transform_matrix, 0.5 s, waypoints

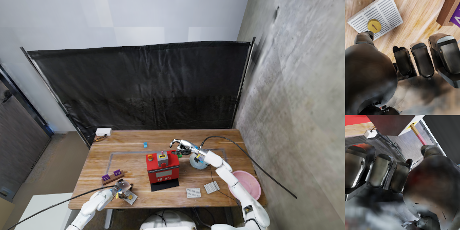R 514 -43 421, -18 98 -12, -98 -19 -2, 27, tips 5 -139 243, 4 -176 243, 13 -140 144, 30 -147 140, 45 -146 122. L 386 279 83, 1 -1 -100, 97 -25 2, 46, tips -43 131 240, -44 188 241, -17 145 148, 0 151 137, 18 158 128. Camera -85 -9 1340, 71 -4 -71, -5 -100 1
right matrix: 0.041 -0.982 -0.184 0.514 -0.118 -0.188 0.975 -0.043 -0.992 -0.019 -0.123 0.421; gripper: 0.027; thumb: 0.005 -0.139 0.243; index: 0.004 -0.176 0.243; middle: 0.013 -0.140 0.144; ring: 0.030 -0.147 0.140; little: 0.045 -0.146 0.122
left matrix: 0.253 0.967 0.014 0.386 0.967 -0.253 -0.006 0.279 -0.002 0.015 -1.000 0.083; gripper: 0.046; thumb: -0.043 0.131 0.240; index: -0.044 0.188 0.241; middle: -0.017 0.145 0.148; ring: 0.000 0.151 0.137; little: 0.018 0.158 0.128

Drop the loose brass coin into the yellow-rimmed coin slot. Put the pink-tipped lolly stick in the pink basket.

right matrix: 0.047 -0.979 -0.198 0.504 -0.121 -0.202 0.972 0.024 -0.992 -0.021 -0.128 0.413; gripper: 0.029
left matrix: 0.227 0.969 -0.096 0.381 0.857 -0.246 -0.453 0.286 -0.463 0.021 -0.886 0.054; gripper: 0.045
